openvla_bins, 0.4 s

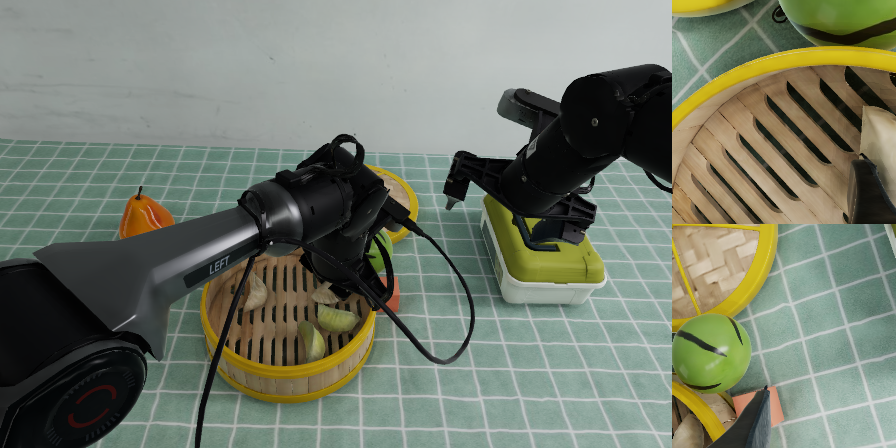R 185 -10 561, -11 35 93, 93 37 -3, 99. L -1 74 618, -3 48 88, 73 61 -31, 23. Camera 530, 2 -74 -67

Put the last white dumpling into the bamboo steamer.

128 128 128 128 128 128 253 128 130 129 129 129 129 97
